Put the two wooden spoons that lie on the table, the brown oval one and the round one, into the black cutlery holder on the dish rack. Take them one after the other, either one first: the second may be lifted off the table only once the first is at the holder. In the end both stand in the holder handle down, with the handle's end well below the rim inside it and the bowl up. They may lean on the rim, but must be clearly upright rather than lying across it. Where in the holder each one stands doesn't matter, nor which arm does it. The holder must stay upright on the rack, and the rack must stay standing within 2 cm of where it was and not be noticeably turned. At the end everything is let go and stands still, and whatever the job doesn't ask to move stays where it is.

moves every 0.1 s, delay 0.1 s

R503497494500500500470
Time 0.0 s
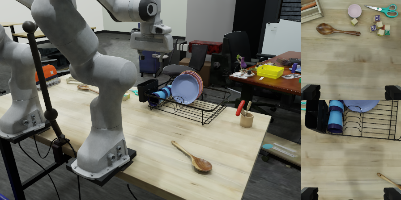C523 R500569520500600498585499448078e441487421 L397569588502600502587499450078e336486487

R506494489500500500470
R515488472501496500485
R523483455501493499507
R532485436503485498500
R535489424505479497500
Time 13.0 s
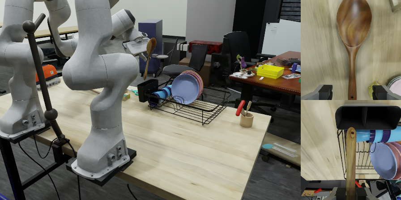C523 R497582571555573459559501580012e453488487 L403628631520597486559500581048e370495562

R494533503 L496548506485502481500
R495542504 L499554508486503482500
R496549506 L505548506491503487500
R497553508 L511539503495503492500
R498552508 L512524503498503495500
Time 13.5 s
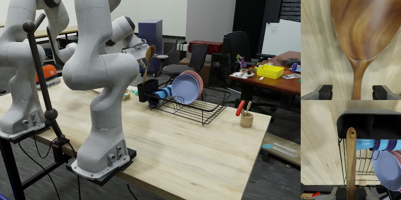C523 R495592570554574460558501581012e452490490 L400642631537588472558501582048e366504574

R498550509 L510511503500503497500
R499544508 L506504504501503498500
R500538508 L502501504501503498500
R501529507 L501502503501503498500
R502522507 L501502502501503498500
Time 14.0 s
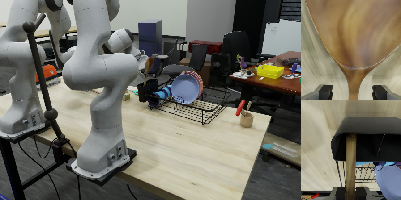C523 R494606571555573460558501581012e448495498 L403646631539587470558501581048e366508577

R502515507 L500503502
R502511507 L500503501
R502510507 L500503501
R502509507 L500502501
R502509507
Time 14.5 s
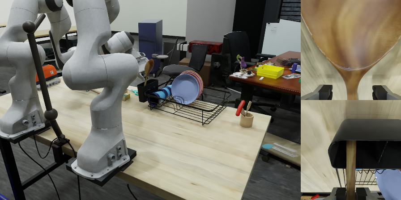C523 R494609571555573460558501581012e447496499 L403646632540587470560500580048e366508578

R502507507
R501504505
R501502503
hold
hold
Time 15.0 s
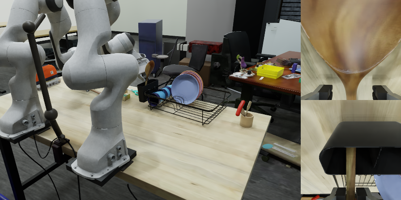C523 R494611573555573460559500581012e448498502 L403647632540587470560500580048e366509578

hold
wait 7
R499500498500500500536 L500500499500500500460
R499500498500500500536 L500500499500500500460
R499499498500500500531 L500500499500500500469
R499498499500499500510 L500500499500500500486
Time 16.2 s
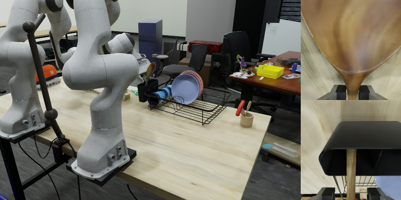C523 R494611573555573459559500580043e447498502 L403647632540587470560500580015e366509578

R499497500 L499500499500500500486
R499497500 L499500499500500500486
R499497500
R496492503 L501493498
R492487505 L502486497
R482472511501500500500 L510468492500502500490
R472457515501501501500 L518450487501503499490
R466444511506511507500 L528438479506513495490
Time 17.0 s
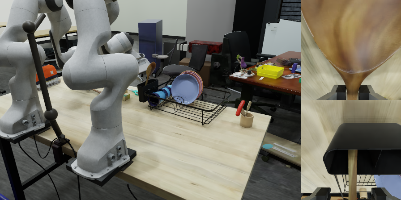C523 R492609573555573459559501581049e447497501 L405644632541586469561499579014e366507576

R464436504512520513500 L535432472511522492490
R474438491518528517500 L538437467515531488490
R484441480522533519500 L536446466517536486490
R494447468525535518500 L535454467518537485490
R500453457526535517500 L536460469518538484490
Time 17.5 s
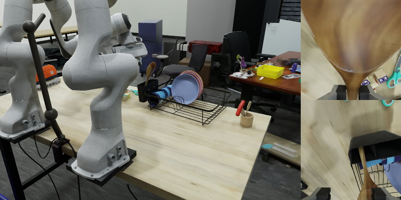C523 R480589574531586460580499560049e452489488 L421623625543585468582478553014e368496564

R502459449528535514500 L538463470518538483490
R501463444529534513500 L540464470519538483490
R501467441531533510500 L543465471519537483490
R502469439532532508500 L544465471520537483490
R505474436531531504500e526516368 L545466472520537483490
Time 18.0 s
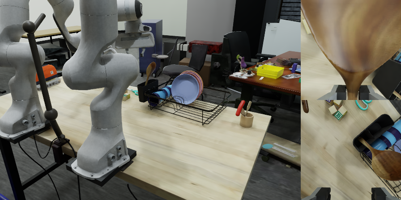C523 R481574560504599484598499518049e467481456 L439609615546582466587451500014e369491555

R507478435530529500500e510528368 L547467473521537483490
R507490438524522498500 L548468476521537482490
R507501443519516496500 L550469479521536482490
R504509459512509496500 L552470481521536481490
R502513474508504496500 L552471483522536481490
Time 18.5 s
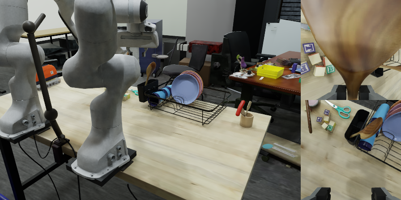C523 R484569539499599511599502485049e473487419 L458598604548580464560440447014e372488549

R501509488505501496500 L553473484522536480490
R503505497503500496500 L553476485522536480490
R504501500502500496500 L554479487522535480490
R506498501502500496500 L554483489523535479490
R506498501502500496500 L554487491523535479490
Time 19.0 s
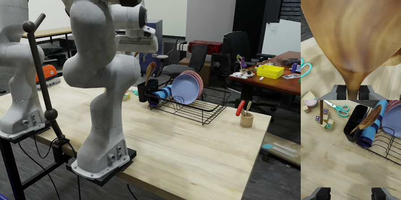C523 R483573534499599515598504483049e472490411 L477588596551577462510451414014e375489548

R506498501502500496500 L553490492524535479490
R505498501502500496500 L550493493523535479490
R503499500 L548494494524534480490
L545497495521529483490
L543498495519525485490
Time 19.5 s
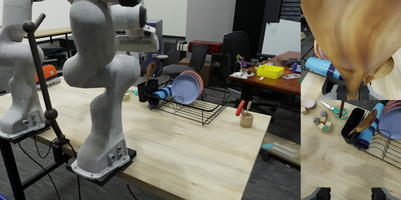C523 R485572534503599516598500483049e472490411 L495583589554574460459481411014e379492552

L536500496513517490490
L529501498509510494490
L519502503506505497490
L512501506505502499490
L507501508504501499490
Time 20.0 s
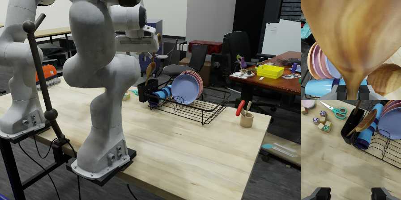C523 R485572534503599517598500483049e471491411 L505583586555573458442496418014e383495555

L505500508504500500490
L505500508504500500490
L505500508504500500490
L505500506
L503500504
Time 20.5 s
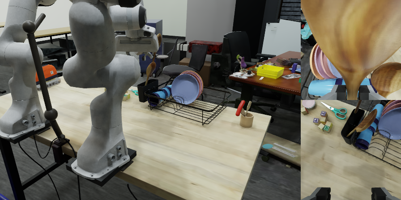C523 R485572534503598517598500483049e471491410 L506583587555574460441500419014e384496556

L502500502
hold
hold
hold
hold
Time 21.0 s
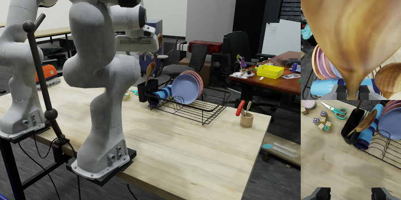C523 R485572534503598517598500483049e471491410 L507583588555574461442500419014e384497557

hold
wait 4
L499503498499501501490
L500506496
L500517496498502501490
L500527496497502502490
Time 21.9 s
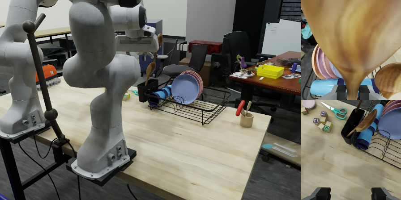C523 R485572534503598517598500483049e471491410 L507583588555574461442499419014e384497558

L499540497498502501490
L498549499
L498553501
L498554501
L498548500
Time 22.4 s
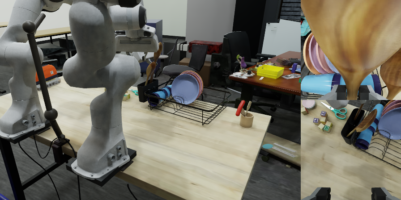C523 R485572534503598517598500483049e471491410 L506596588553573458442495419014e387503563

L498541500502503499490
L498529500502503499490
L499520501502502499490
L500511501503502499490
L500506501503502499490
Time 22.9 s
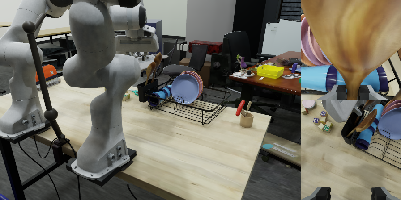C523 R485572534503598517598500483049e471491410 L506608587553573457442494419014e389508568

L500504501503503499490
L500504501503503499490
L500504501503502499490
L500504501503502499490
L500503501
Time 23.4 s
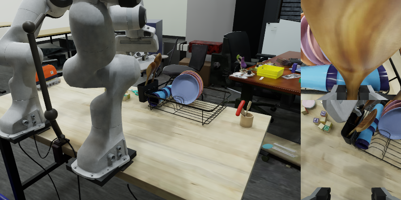C523 R485572534503598517598500483049e471491410 L506609588553573458441495419014e389509568

hold
hold
hold
hold
hold
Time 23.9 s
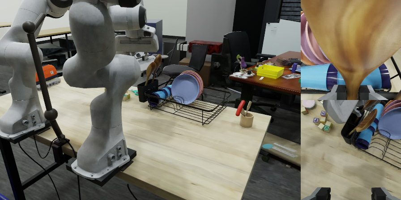C523 R485572534503598517598500483049e471491410 L506610588553574458440497420014e390509568

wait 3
L500499499499500500534
L500499499499500500534
L500499499499500500530
L500500499500500500509
hold
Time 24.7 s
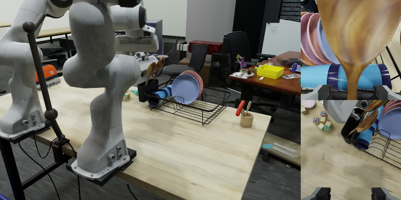C523 R485572534503598517598500483049e471491410 L506610588553574458441497419050e390509568

hold
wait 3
L496496502
L494492504
L486481510
L479471515
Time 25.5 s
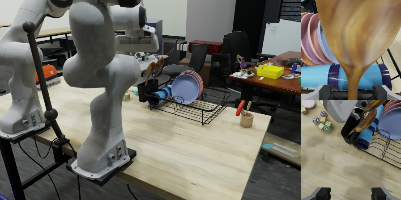C523 R485572534503598517598500483049e471491410 L506609588553574459441498419048e389508567

L471459520
L465451522
L465453518
L467459512e471475486
L474472504e477482490
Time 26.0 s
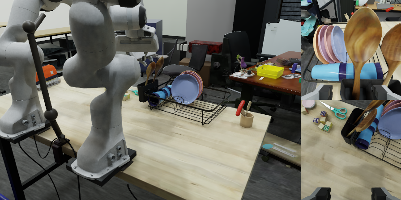C523 R485572534503598517598500483049e471491410 L498593598554573459441498419048e383501564

L480484499
L486496496
L490502495499501503500
L492504494499501503500
L492504495
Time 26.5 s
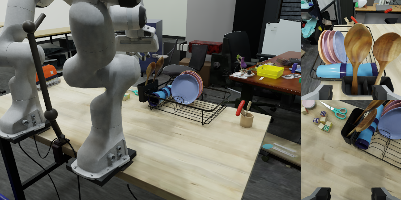C523 R485572534503598517598500483049e471491410 L494587599555573459441499420048e378497561

L492504496
L492504496
L493503497
L494502498
L496501500
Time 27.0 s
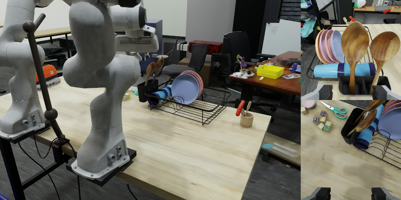C523 R485572534503599517598500483049e471491411 L493587598554573457440498420048e378497561

hold
hold
hold
hold
hold
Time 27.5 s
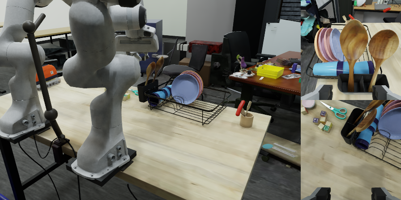C523 R485572534503599517598500483049e471491411 L492588598553574458440497420048e377497561

hold
hold
hold
hold
hold
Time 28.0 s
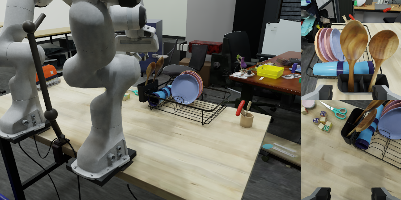C523 R485572534503599517598500483049e471491411 L492587598553574458440497420048e377497561

hold
hold
hold
hold
hold
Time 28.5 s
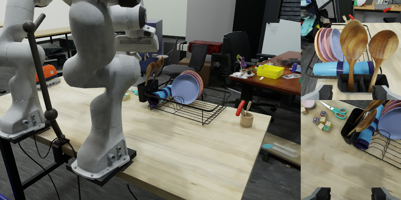C523 R485572534503599517598500483049e471491411 L492587598553574458440497420048e377497561

hold
hold
hold
hold
hold
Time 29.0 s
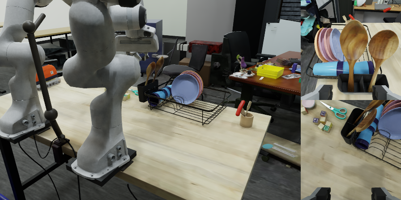C523 R485572534503599517598500483049e471491411 L492587598553574458440497420048e377497561

done
